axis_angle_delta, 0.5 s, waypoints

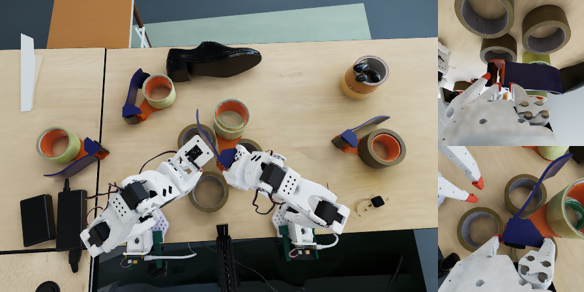R 111 -22 148, 27 40 -88, 88 -48 5, 53. L 106 52 182, 37 -54 -76, 81 59 -2, 10. Camera 6 14 696, 26 -3 -96, -5 -100 2

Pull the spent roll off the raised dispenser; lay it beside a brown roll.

right position: -5.5 0.6 0.6; rotation: 0.08 0.05 1.00 14.8; gripper: 1.2
left position: -1.8 -0.3 1.0; rotation: -0.48 -0.10 -0.87 4.4; gripper: 1.0
